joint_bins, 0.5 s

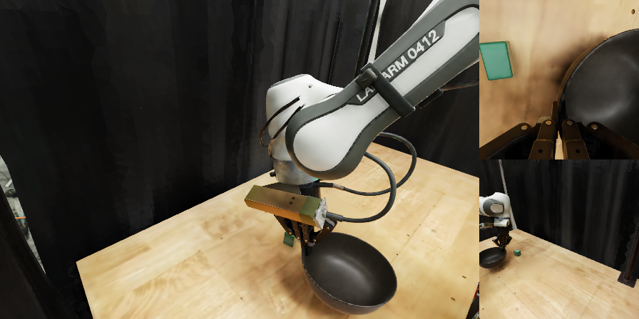R joints 32 29 -7 -116 8 129 93, 477 229 64, -25 -6 -97, -93 -25 26, 5. Camera 262 568 481, 71 -52 -48, -58 -82 2

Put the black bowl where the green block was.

128 135 129 131 130 130 127 0
